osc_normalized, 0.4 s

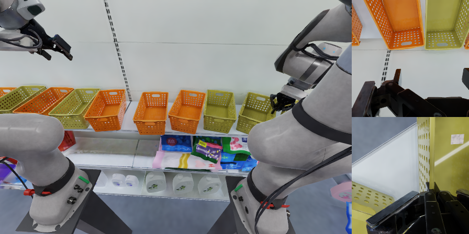R 395 -571 115, 4 17 -98, 47 87 17, 4. L 349 425 395, 49 -1 -87, 0 100 -1, 88. Camera -227 -74 622, 74 4 -68, 5 -100 0

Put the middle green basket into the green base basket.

[-0.038, 0.019, 0.255, -0.001, 0.000, 0.001, 1.00, 0.000, 0.000, 0.000, 0.000, 0.000, 0.000, -1.00]
